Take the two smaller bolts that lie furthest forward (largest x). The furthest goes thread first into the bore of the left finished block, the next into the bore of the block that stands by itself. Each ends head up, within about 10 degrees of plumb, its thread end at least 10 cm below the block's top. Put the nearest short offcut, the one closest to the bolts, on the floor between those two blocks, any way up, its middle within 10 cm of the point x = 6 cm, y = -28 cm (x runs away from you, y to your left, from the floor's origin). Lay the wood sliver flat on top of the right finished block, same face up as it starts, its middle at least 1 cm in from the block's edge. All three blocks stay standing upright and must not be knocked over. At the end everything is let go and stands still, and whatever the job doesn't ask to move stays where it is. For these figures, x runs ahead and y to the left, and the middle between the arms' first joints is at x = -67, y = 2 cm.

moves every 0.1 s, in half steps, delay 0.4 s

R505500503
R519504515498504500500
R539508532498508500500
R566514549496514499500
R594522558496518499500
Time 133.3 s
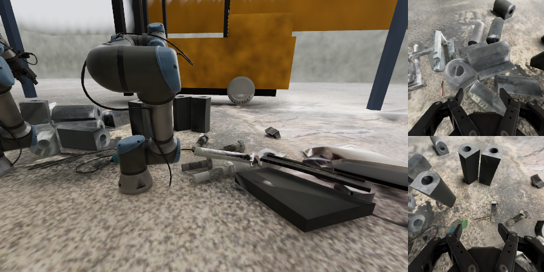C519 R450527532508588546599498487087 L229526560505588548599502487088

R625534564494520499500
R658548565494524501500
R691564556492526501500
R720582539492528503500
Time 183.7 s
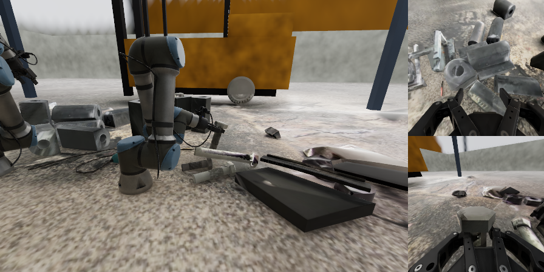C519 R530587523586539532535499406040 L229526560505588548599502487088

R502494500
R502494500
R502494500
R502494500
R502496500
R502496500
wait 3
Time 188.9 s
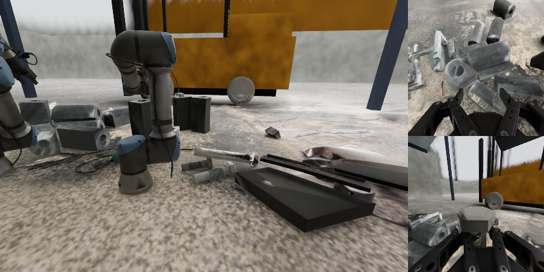C519 R393508602452508587588500548040 L229526560505588548599502487088

hold
hold
R501512504502500502490
R499522506505500503490
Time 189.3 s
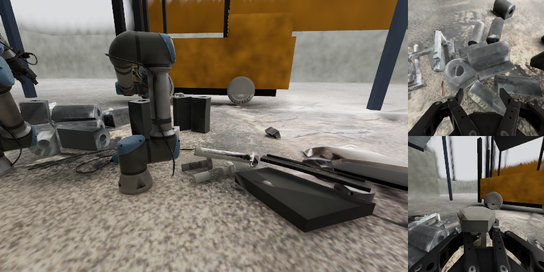C519 R386508604454508589589500546040 L229526560505588548599502487088

R499534508505500503490
R499536506
R501536504
R500538502
R502538500
R502538500
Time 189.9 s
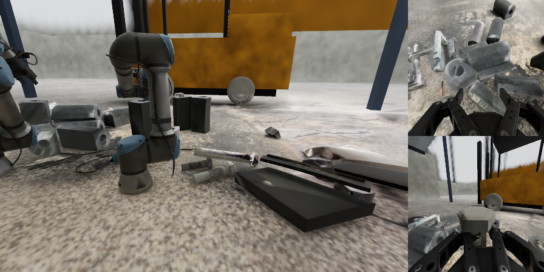C519 R386511605454505589589500546040 L229526560505588548599502487088

R502536500
R500538500
R500536500
R500536500
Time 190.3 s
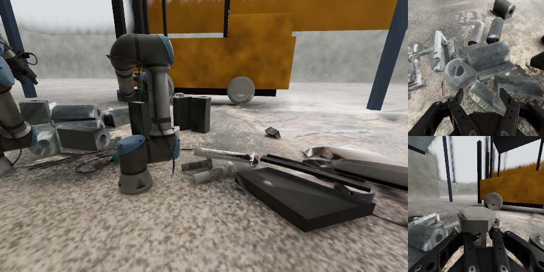C519 R386517606454505589589500546040 L229526560505588548599502487088

R500536502
R500538500
R502538500
R502536500
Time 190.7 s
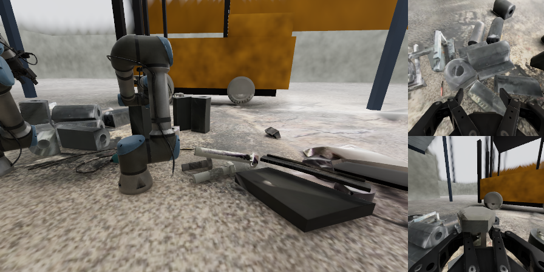C519 R386523606454505589589500546040 L229526560505588548599502487088

R502538502
R500538500
R502536500
R502534500
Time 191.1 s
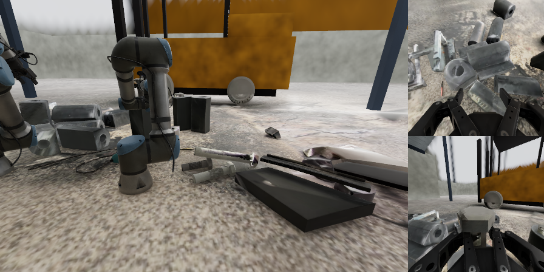C519 R386529606454505589589500546040 L229526560505588548599502487088

R500532500
R500534500
R502530500
R502528500
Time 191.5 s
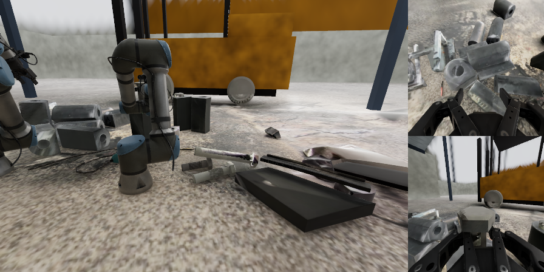C519 R387534606454505589589500546040 L229526560505588548599502487088

R502526500
R502524500
R502522500
R502522500
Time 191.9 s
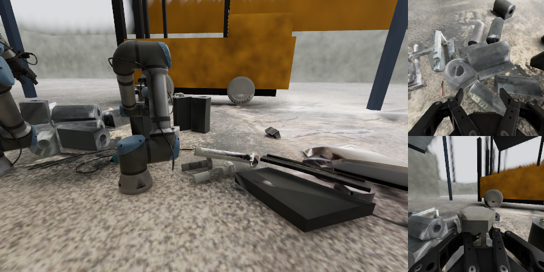C519 R387539606454505589589500546040 L229526560505588548599502487088

R502520502
R502518502
R502516500
R502516500
